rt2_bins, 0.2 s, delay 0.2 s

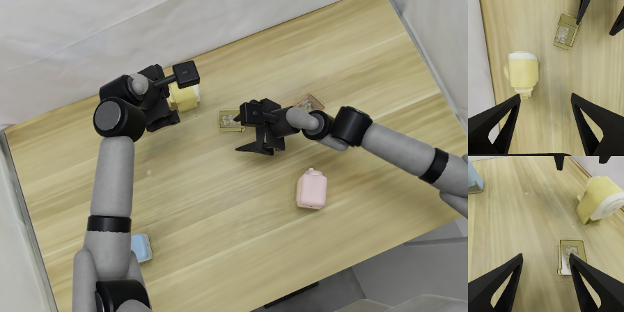R 437 15 57, 27 76 -59, 94 -33 0, 65. L 538 134 108, -2 -35 -94, -100 6 0, 73. Camera 197 131 945, 22 -9 -97, -39 -92 0

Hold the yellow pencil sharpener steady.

0 132 123 127 128 128 128 70 134 124 128 129 128 130 46
